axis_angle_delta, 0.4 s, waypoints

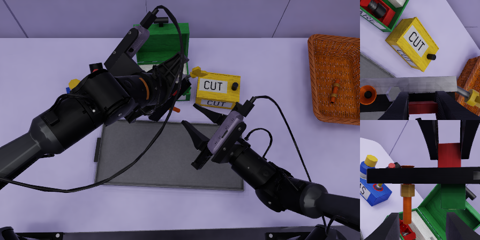R 271 -60 230, 70 70 -14, 65 -55 53, 38. L 311 -9 284, 45 -40 -79, 49 -64 60, 22. Camera -4 -6 855, 39 -4 -92, -1 -100 4

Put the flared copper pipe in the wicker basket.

right position: 0.6 1.3 -2.0; rotation: -0.21 0.91 0.36 2.9; gripper: 4.0
left position: 0.0 0.0 0.2; rotation: -0.63 -0.76 -0.18 0.2; gripper: 0.0
